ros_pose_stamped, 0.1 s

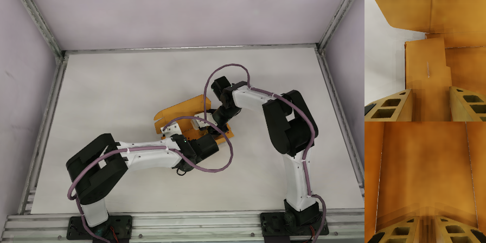R 316 -39 15, -24 56 -79, 92 40 0, 12. L 250 67 52, 58 23 -78, 39 -92 3, 32. Camera -141 21 943, 49 2 -87, -1 -100 -3
right_pose: {position: {x: 0.3158, y: -0.0392, z: 0.0149}, orientation: {x: -0.520, y: -0.791, z: -0.177, w: 0.269}}
right_gripper: {position: 0.0124}
left_pose: {position: {x: 0.2505, y: 0.0672, z: 0.0519}, orientation: {x: -0.923, y: -0.193, z: -0.327, w: 0.054}}
left_gripper: {position: 0.0319}

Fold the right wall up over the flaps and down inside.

right_pose: {position: {x: 0.3167, y: -0.0441, z: 0.0081}, orientation: {x: -0.524, y: -0.795, z: -0.165, w: 0.257}}
right_gripper: {position: 0.0115}
left_pose: {position: {x: 0.2539, y: 0.0716, z: 0.0343}, orientation: {x: -0.926, y: -0.190, z: -0.322, w: 0.063}}
left_gripper: {position: 0.0256}
